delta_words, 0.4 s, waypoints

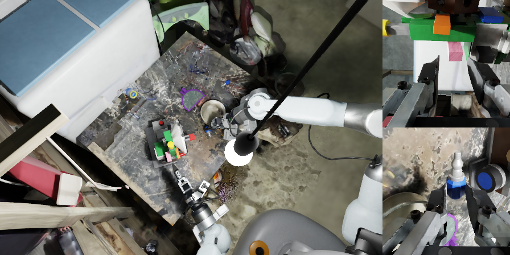R 76 996 337, -57 82 -1, -81 -56 -15, 19. L -65 907 157, -53 1 85, 2 100 0, 31. Camera 1099, 0 94 33, 100 0 0

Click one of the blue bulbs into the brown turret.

R left 73 up 35 near 2 tipnear 21 cw 6 tipleft 17 close 19 L right 0 open 1
